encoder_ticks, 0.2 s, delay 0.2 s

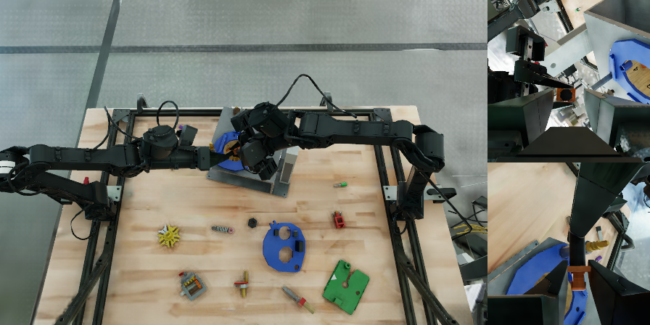R joints -13 106 89 -25 -4 -58, 112 50 214, 11 74 -66, 65 45 61, 16. L joints 16 70 35 14 4 -58, 93 84 213, 18 -93 -32, 44 37 -82, 31. Camera -310 19 1023, 43 1 -90, 0 -100 -1
1901,3255,3058,1765,2007,1385,16,2232,2842,2448,2212,2097,1390,31

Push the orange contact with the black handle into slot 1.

1901,3255,3060,1764,2006,1386,0,2232,2843,2447,2217,2098,1391,0
